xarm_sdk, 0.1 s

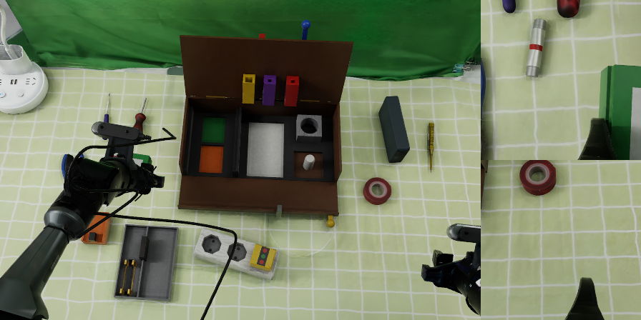R 248 -328 176, 57 1 -82, 1 -100 -1, 47. L 384 239 122, 43 -3 -90, -8 -100 -1, 46. Camera 11 9 1027, 42 3 -91, 7 -100 0
right.set_servo_cartesian([248.5, -328.5, 175.7, -179.6, -34.7, 0.4])
right.set_gripper_position(402)
left.set_servo_cartesian([383.8, 238.6, 122.5, -179.6, -25.7, -5.0])
left.set_gripper_position(391)

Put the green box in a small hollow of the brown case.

right.set_servo_cartesian([249.1, -328.8, 173.6, -179.4, -34.2, 0.2])
right.set_gripper_position(413)
left.set_servo_cartesian([410.3, 210.9, 138.5, -177.9, -27.4, -3.9])
left.set_gripper_position(329)
